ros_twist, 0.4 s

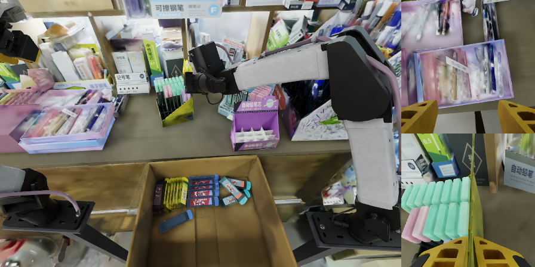R 428 43 156, 78 43 -46, 37 -90 -22, 3. L 270 448 308, 48 1 -88, 1 -100 -1, 51. Camera -149 -28 492, 69 5 -72, 5 -100 -2

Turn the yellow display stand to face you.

right_twist: {linear: {x: 0.017, y: 0.029, z: -0.013}, angular: {x: -0.01, y: 0.04, z: 0.66}}
right_gripper: {position: 0.002}
left_twist: {linear: {x: 0.000, y: 0.000, z: 0.000}, angular: {x: 0.00, y: 0.00, z: 0.00}}
left_gripper: {position: 0.052}
